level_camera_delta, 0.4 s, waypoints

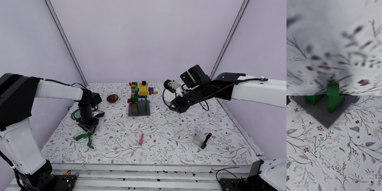R 145 401 369, -38 83 42, 71 -2 70, 48. L -325 570 328, -11 96 -25, 92 0 -39, 43. Camera 598, -1 67 74, 100 2 0

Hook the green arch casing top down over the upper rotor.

R500500500500500500501 L498508496501498500499
